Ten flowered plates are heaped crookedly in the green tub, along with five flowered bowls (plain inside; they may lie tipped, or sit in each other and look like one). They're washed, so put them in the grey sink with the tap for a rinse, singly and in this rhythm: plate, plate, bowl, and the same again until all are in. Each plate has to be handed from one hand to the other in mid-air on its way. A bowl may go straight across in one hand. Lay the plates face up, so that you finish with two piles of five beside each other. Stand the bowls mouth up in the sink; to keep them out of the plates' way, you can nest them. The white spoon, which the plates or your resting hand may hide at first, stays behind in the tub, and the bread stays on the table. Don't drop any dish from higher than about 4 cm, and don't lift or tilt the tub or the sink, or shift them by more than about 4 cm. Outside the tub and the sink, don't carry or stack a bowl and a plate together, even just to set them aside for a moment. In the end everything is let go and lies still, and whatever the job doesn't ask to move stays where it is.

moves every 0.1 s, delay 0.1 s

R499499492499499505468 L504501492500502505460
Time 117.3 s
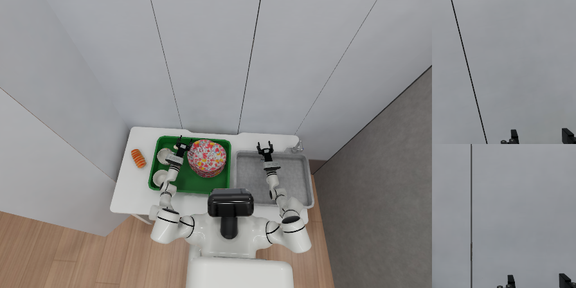C563 R576821415488502599599498513060e588778299 L456815419527502596594521474059e439781297

R498497484498498509468 L507501484500503510461
R500496471495497515479 L510503471499504517473
R500495463493497519495 L513504462498506522492
R501494458492495521500 L514505457498507525500
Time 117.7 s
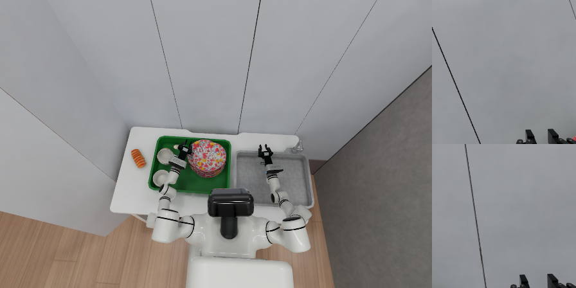C563 R574819405482505598597520516028e599777288 L462815409533510594585541466021e436781285

R499494456491494522500 L513505455499507526500
R500493456490493521500 L514504454499507526500
R499493456489492521500 L514504455499507526500
R501493457486492519500 L514504455499507527500
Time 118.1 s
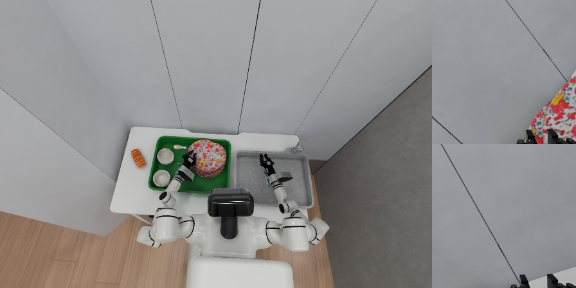C563 R571816388469512594582554520028e614769275 L470817391536525590559568457021e427777269

R500492457484491518500 L515504455498507527500
R499492457480491518500 L515504455498508527500
R500493457477492517500 L515503456499508527500
R500492457473492517500 L514503460499507524500
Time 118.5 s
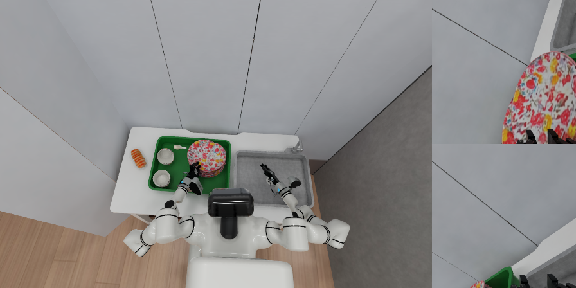C563 R570814369452527584559581508028e628750273 L478819372533542585523583450021e418771264

R499492458470492517500 L514503464499507521500
R500490463473493515500 L512508483499504513500
R499488467477494514500 L509514501499501506500
R494498484487496509500 L505509506
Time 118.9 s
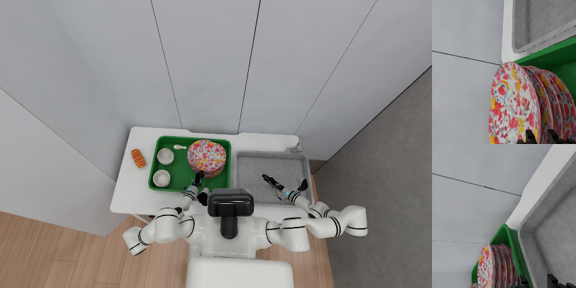C563 R568812351436544563535590472028e635731281 L482823364528550582501585447021e416770266

R490508501496497503500e499511502 L504502502
R491509502e499515496
R498506499
R501502499
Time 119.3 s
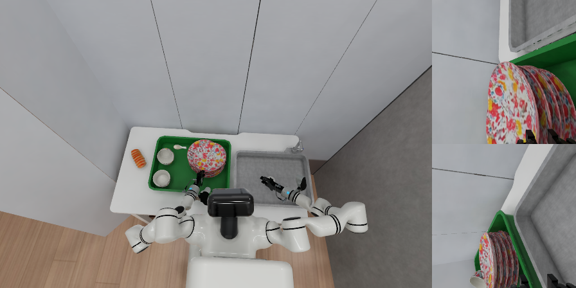C563 R566813352433544560533590471028e635729283 L483823365528550582501585447021e417771268

hold
hold
L502503505
L503506510
L504506513
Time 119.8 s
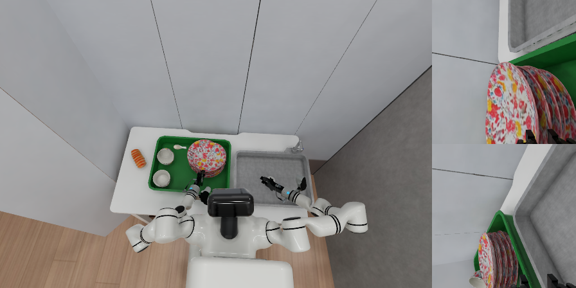C563 R566814352433545560533590470028e635729283 L483825367528551582500585447021e418772269

L506506514
L506506513
L505505512
L504504509500500499491
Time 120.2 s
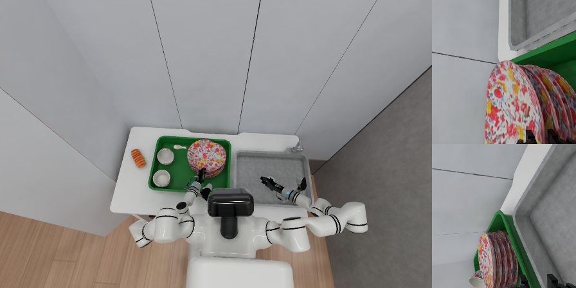C563 R566814352433545560533589470028e635729283 L485827372528551582500585447021e420774274

L503504505500500499491
L501502502500500499483
L500500501501500500487
L499499501
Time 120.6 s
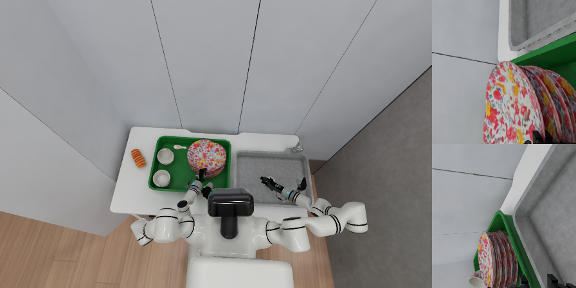C563 R566814352433545559533589470028e635729283 L486828373528550582501585448002e421775275

hold
L500488499
L501475497500501500500
L524475490503510501499
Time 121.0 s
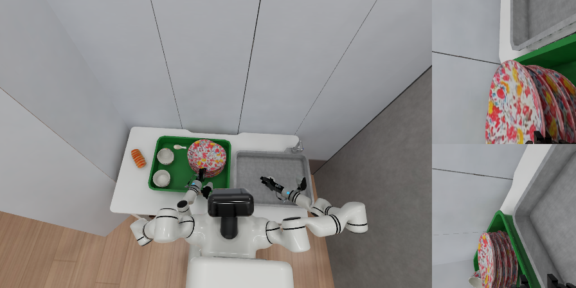C563 R566814352433545559533589470028e635729283 L486824372528551582501585447002e420774276

L544483484506519502499
L557491479507524502499
L559496480509525503499
L558498480508524503499
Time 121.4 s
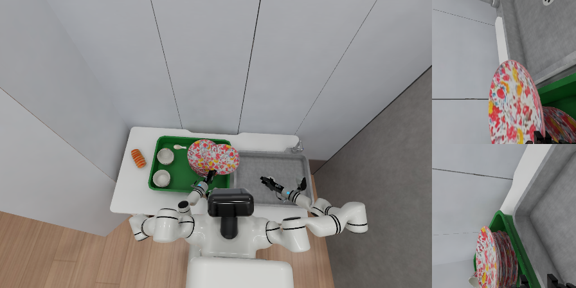C563 R566814352433545559533589470028e635729283 L507820365551545574482589458002e418773282

L556498480507523503499
L544497485506518502499
L532497490505513501499
L516498496503506501499
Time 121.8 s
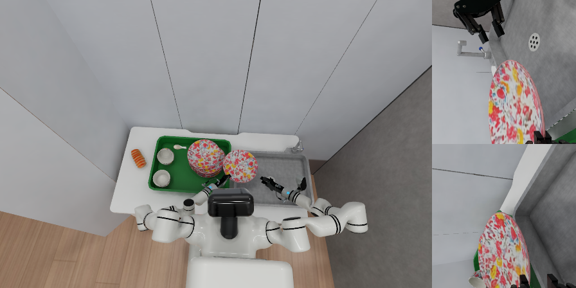C563 R566814352433545559533589470028e635729283 L525820359566542562470591471002e420773291

L506497498
L501498500
L501498500
hold
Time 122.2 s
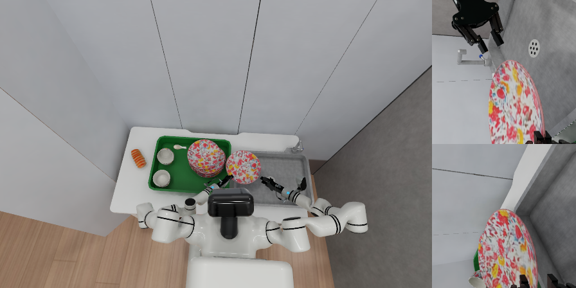C563 R566814352433545559533589470028e634731283 L526820358567542561469591472002e421773292

hold
R495507504502500502500
R490513507503500504500
R483514510503500505500
R480513513502500505500e492533499
R482508513502500503486e493526498
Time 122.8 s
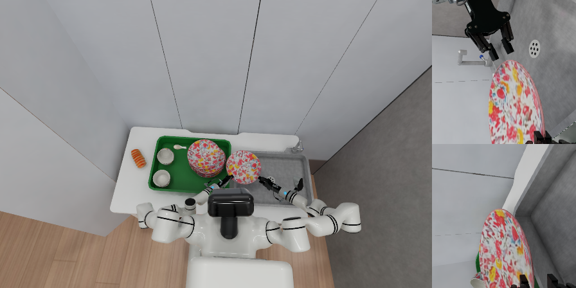C563 R561819356431539561529592474028e633739284 L526820358567542561469591472002e421773292

R486508510501500501485
R492504506500500501477
R496499504500500501484
R499499502500500500494
